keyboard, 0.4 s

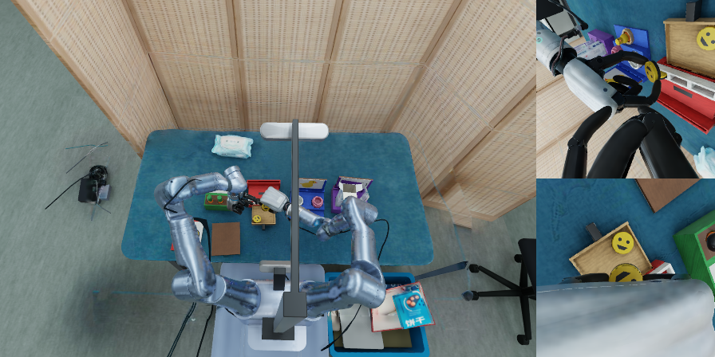R -6 1260 524, -37 93 -7, -81 -28 51, 34, tips -8 96 116, -25 123 142, -25 80 84, -39 82 69, -57 80 62. L -53 1179 509, 81 47 34, -57 78 27, 30, tips 27 93 116, 56 116 140, 46 80 85, 53 84 62, 67 80 48. Camera 1366, 0 88 47, 100 0 0

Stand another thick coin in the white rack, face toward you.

R> d1 r30 w2 i1 e10 j11 x10 L> d10 f5 w3 x3
